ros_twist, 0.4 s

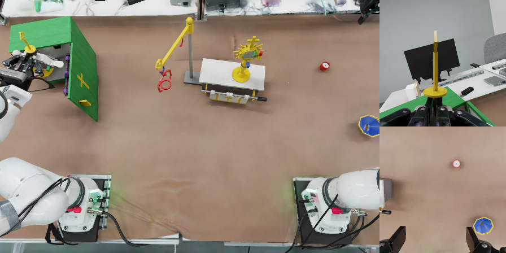R 537 -582 416, -10 5 -99, -6 -100 -4, 85. L 486 621 358, 99 -13 -8, -15 -95 -26, 6. Camera -38 26 1051, 32 2 -95, 0 -100 -2

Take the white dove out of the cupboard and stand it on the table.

right_twist: {linear: {x: 0.000, y: 0.000, z: 0.000}, angular: {x: 0.00, y: 0.00, z: 0.00}}
right_gripper: {position: 0.085}
left_twist: {linear: {x: -0.039, y: -0.112, z: 0.050}, angular: {x: 0.02, y: 0.01, z: -0.32}}
left_gripper: {position: 0.000}
